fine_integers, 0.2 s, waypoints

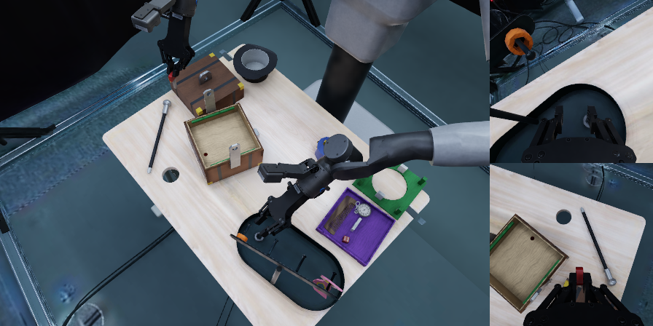R 483 -204 250, 50 19 -85, 35 -94 0, 9. L 551 199 91, 82 -10 -57, -37 -84 -39, 32. Camera 731 332 879, -30 -33 -90, -74 67 0
48312,-20386,25004,-28797,-5164,-8334,859,55130,19855,9074,-25164,7970,-13628,3202

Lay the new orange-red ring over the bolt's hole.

48320,-20396,24980,-28793,-5178,-8318,0,55106,19431,10205,-23304,8825,-13899,3238
